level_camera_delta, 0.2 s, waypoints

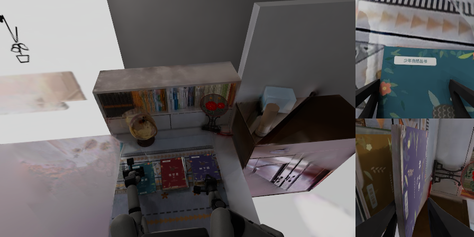R 163 1124 561, -12 41 90, -4 -91 41, 38. L -330 1184 648, -11 73 67, 98 -5 21, 90. Camera 1204, -2 71 70, 100 3 0

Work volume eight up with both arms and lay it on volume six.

R504517501486500497523 L512494491498502499499
